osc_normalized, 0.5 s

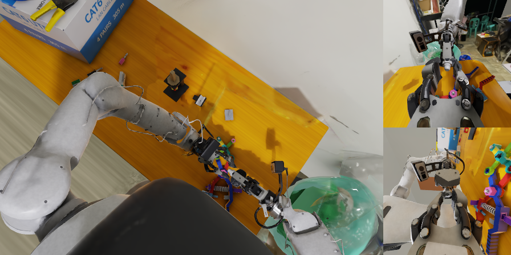R 320 -53 163, -1 100 -8, 14 -8 -99, 20. L 321 -34 161, 1 -100 6, -99 -2 -15, 29. Camera 182 20 1039, 19 16 -97, 63 -78 0

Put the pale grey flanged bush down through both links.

[0.000, 0.000, 0.000, 0.000, 0.000, 0.000, 0.86, 0.000, 0.091, -0.006, 0.001, 0.004, 0.006, 0.47]
